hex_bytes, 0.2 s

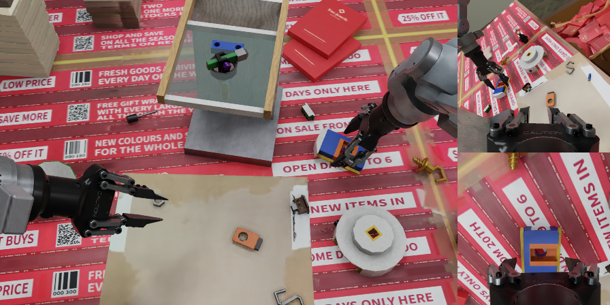R 213 817 498, -34 93 15, -40 0 -91, 79. L -100 650 295, 75 64 18, -27 54 -79, 30. Camera 840, 0 86 51, 100 0 0

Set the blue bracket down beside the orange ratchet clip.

8037FD817800800800376800800800800800800B3D
